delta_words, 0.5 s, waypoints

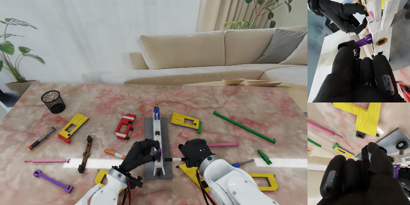R 128 616 280, -44 90 1, -3 0 -100, 8, tips 8 -148 182, 14 -152 176, -26 -133 97, -14 -131 88, 7 -125 77. L 24 556 286, 100 -9 4, -2 16 99, 11, tips -35 139 189, -30 144 180, -41 124 94, -31 126 85, -12 122 85. Camera 689, 1 73 68, 100 -1 0

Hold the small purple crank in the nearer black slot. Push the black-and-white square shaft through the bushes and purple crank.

R left 4 tipaway 0 close 8t500500500i500500500 L left 2 down 7 away 1 tipright 2 close 11t500500500i500500500
